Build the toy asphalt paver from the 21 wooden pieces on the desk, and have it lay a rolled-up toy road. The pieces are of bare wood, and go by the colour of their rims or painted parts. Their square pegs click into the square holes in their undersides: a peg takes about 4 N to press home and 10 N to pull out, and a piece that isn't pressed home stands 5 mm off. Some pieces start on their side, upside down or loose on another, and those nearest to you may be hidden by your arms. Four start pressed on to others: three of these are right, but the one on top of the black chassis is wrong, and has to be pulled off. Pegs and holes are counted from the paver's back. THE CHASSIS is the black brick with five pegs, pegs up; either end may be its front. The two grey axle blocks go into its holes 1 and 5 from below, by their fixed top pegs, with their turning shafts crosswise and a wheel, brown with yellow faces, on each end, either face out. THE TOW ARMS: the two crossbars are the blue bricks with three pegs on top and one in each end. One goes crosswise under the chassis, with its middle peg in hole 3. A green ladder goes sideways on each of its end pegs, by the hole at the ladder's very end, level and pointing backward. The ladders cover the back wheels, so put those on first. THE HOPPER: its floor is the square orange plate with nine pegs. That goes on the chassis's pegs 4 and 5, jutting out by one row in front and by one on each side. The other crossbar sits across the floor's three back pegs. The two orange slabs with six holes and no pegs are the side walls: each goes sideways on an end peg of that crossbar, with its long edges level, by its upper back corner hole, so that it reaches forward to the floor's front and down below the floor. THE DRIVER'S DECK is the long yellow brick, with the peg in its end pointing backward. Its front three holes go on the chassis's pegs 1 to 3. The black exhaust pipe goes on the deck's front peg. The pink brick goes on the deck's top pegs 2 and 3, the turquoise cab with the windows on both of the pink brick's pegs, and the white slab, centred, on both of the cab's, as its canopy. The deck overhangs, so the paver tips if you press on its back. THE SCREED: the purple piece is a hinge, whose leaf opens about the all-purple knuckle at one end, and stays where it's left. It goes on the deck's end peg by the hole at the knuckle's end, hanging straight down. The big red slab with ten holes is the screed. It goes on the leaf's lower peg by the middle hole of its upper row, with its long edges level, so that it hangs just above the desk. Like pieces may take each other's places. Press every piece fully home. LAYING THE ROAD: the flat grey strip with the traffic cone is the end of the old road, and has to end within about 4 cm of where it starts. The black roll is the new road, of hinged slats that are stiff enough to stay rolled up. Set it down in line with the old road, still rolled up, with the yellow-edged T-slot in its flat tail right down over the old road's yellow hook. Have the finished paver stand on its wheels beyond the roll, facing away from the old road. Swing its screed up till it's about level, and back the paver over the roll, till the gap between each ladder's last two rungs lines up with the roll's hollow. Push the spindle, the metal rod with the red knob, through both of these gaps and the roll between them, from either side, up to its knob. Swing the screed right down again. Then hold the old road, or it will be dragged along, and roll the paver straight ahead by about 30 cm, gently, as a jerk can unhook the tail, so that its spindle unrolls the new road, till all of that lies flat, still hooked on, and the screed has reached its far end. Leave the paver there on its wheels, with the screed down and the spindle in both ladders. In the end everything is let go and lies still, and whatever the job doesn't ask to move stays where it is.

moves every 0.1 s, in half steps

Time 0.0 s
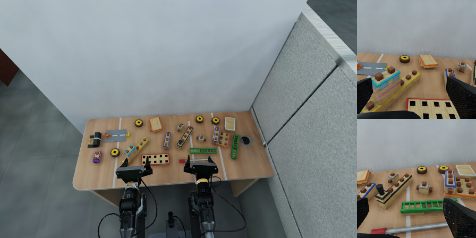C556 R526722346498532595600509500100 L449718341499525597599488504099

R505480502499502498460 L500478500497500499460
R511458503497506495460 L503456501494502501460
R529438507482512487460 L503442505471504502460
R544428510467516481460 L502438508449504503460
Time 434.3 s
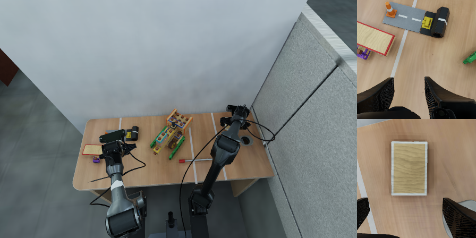C556 R581742403504597525598501481098 L428714349485591538593500536042

L498512505
L498510505
L499510503
L500506500
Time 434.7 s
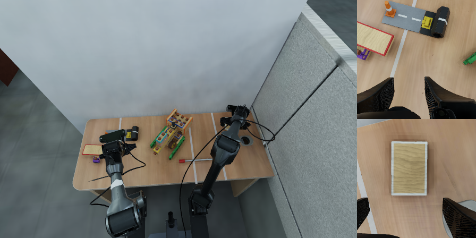C556 R581742403504597525598501481098 L428716350486591538593499536042

hold
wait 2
R501508502
R502516504
R504530507
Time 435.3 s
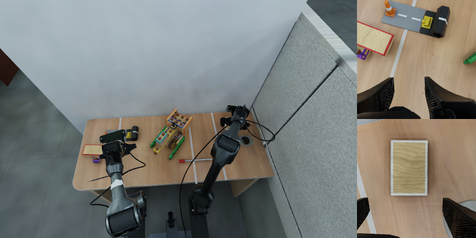C556 R581743403503597524598501481098 L428716350486591538593499536042

R506540511
R505548513
R504552511
R501546511
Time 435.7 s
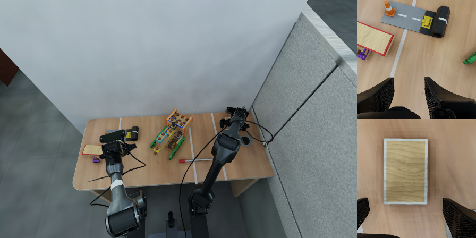C556 R582750405504597525598501481098 L428716350486591538593499536042

R500538509
R498522505
R497512504
R496508502
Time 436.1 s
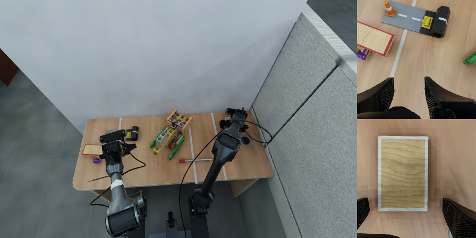C556 R583753405504597524598501481098 L428716350486591538593499536042

R496506500
R496506500
R496506500
R496504500
hold
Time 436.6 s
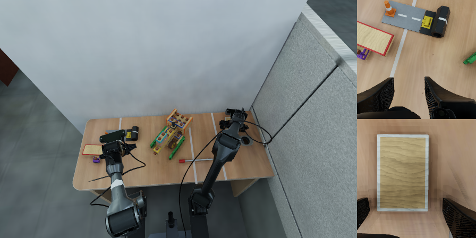C556 R582754405504597525598501481098 L428716350486591538593499536042

hold
hold
hold
hold
R500498500499500498460
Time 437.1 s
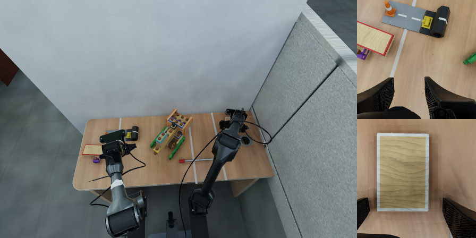C556 R582754405504597525598501481092 L428716350486591538593499536042

R501498502499500498460
R501498502500502500460
R501498502500502500460
R500498500500500500460
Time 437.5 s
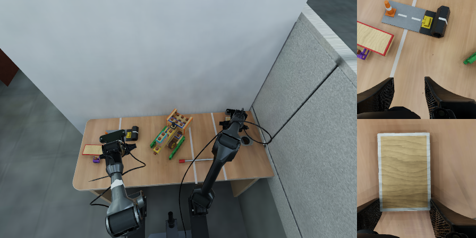C556 R582754405504597525598501481063 L428716350486591538593499536042

R500498500502500499460
R500498500500500500460
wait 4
L464494497500486500500
L428488493500470500500
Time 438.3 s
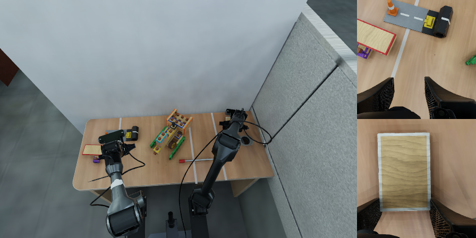C556 R582754405504597525598501481063 L426716349485592537592499538042

L402480492501460502500
L394474494503458501500
L428478498503472501500
L463486499501486502500
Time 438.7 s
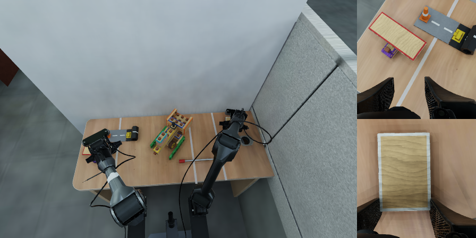C556 R582754405504597525598501481063 L410714347477592533581499558042

L492490502
L496492502
L496492502
L496492502
L498494501
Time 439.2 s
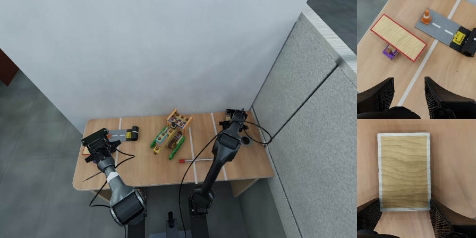C556 R582754405504597524598501481063 L410713348477591533581499559042

hold
hold
hold
R500476500
